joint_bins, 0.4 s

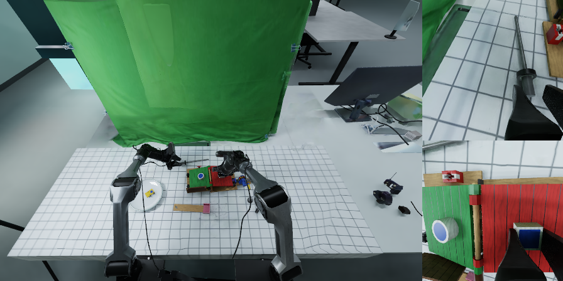R joints 23 121 -93 7 47 11, 421 -82 63, 15 24 -96, 13 -97 -22, 30. L joints 4 142 -114 -49 66 100, 519 173 33, 16 -70 -70, -97 -24 1, 32. Camera -58 -43 899, 65 2 -76, 2 -100 -1

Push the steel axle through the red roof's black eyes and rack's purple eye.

128 128 128 128 128 128 0 126 130 128 127 126 128 81
